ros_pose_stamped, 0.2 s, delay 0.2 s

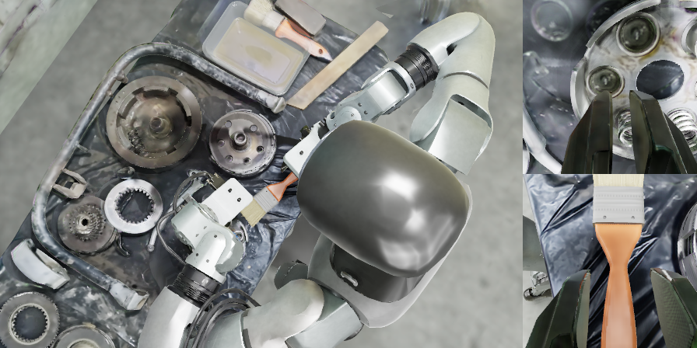R 137 -28 36, 15 66 -73, 98 -22 0, 32. L 197 137 29, 0 0 -100, -99 16 0, 10. Camera 97 116 930, 9 -12 -99, -80 -60 0
right_pose: {position: {x: 0.1368, y: -0.0277, z: 0.0364}, orientation: {x: -0.726, y: -0.583, z: -0.284, w: 0.228}}
right_gripper: {position: 0.0325}
left_pose: {position: {x: 0.1972, y: 0.1370, z: 0.0291}, orientation: {x: 0.650, y: -0.760, z: -0.002, w: 0.001}}
left_gripper: {position: 0.0096}

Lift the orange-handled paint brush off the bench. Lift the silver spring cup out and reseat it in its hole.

right_pose: {position: {x: 0.1354, y: -0.0261, z: 0.0259}, orientation: {x: -0.732, y: -0.585, z: -0.272, w: 0.219}}
right_gripper: {position: 0.0321}
left_pose: {position: {x: 0.1962, y: 0.1375, z: 0.0206}, orientation: {x: 0.648, y: -0.761, z: -0.005, w: 0.002}}
left_gripper: {position: 0.0092}
